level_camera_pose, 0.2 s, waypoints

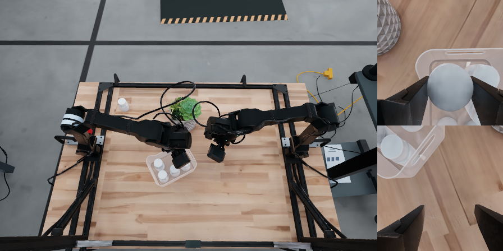R 112 908 330, -36 93 -2, 36 16 92, 47. L -32 912 322, 33 93 18, 47 1 -88, 37. Camera 1046, 1 91 42, 100 -1 0
R528727332464593498536516592047 L492728330533593518547501412037

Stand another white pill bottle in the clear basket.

R528727332464593498536516592046 L492732330533593518546501411026
